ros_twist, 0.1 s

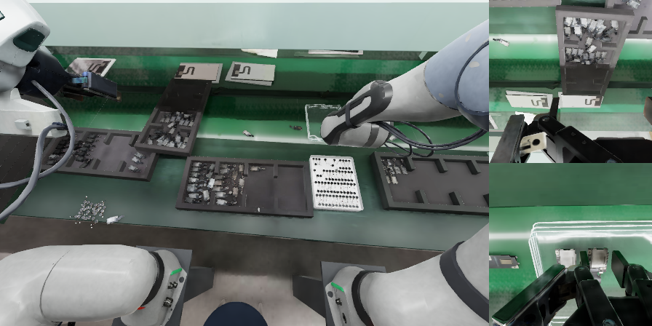R 587 -307 7, 31 1 -95, -1 100 1, 30. L 350 366 400, 51 -1 -86, 0 100 -2, 88. Camera 43 10 704, 47 7 -88, 8 -100 -3

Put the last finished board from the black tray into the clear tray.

right_twist: {linear: {x: 0.000, y: 0.000, z: 0.000}, angular: {x: 0.00, y: 0.00, z: 0.00}}
right_gripper: {position: 0.030}
left_twist: {linear: {x: 0.000, y: 0.000, z: 0.000}, angular: {x: 0.00, y: 0.00, z: 0.00}}
left_gripper: {position: 0.088}
